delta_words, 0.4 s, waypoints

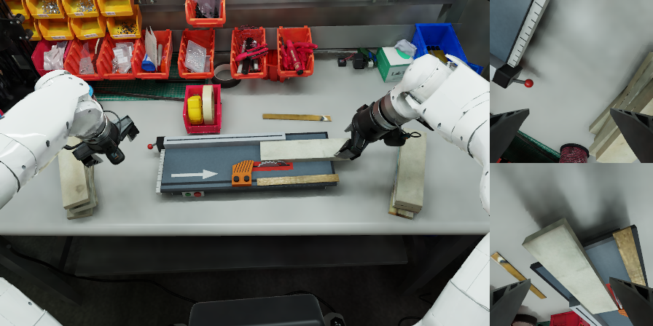R 211 754 589, -40 89 24, -45 4 -89, 80. L -355 742 571, -9 93 34, -79 14 -60, 81. Camera 874, -3 82 57, 100 4 0

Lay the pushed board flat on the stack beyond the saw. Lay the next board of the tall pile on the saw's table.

R left 66 down 1 away 17 tipaway 1 ccw 28 tipright 1 open 1 L left 123 up 1 near 22 cw 15 tipleft 10
